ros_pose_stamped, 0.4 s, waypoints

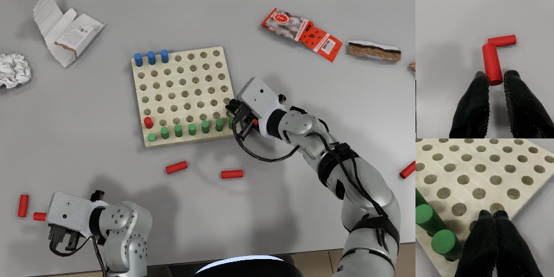R 401 -61 23, 59 63 -50, 74 -68 1, 0. L 220 269 45, 25 82 -52, 95 -30 -1, 13. Camera 7 31 963, 34 -4 -94, -11 -99 0
right_pose: {position: {x: 0.4011, y: -0.0610, z: 0.0232}, orientation: {x: -0.791, y: -0.351, z: -0.460, w: 0.197}}
right_gripper: {position: 0.0000}
left_pose: {position: {x: 0.2205, y: 0.2690, z: 0.0450}, orientation: {x: -0.704, y: -0.511, z: -0.394, w: 0.295}}
left_gripper: {position: 0.0130}

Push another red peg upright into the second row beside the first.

right_pose: {position: {x: 0.3973, y: -0.0616, z: 0.0175}, orientation: {x: -0.799, y: -0.352, z: -0.446, w: 0.196}}
left_pose: {position: {x: 0.2252, y: 0.2652, z: 0.0490}, orientation: {x: -0.733, y: -0.479, z: -0.394, w: 0.278}}
left_gripper: {position: 0.0000}
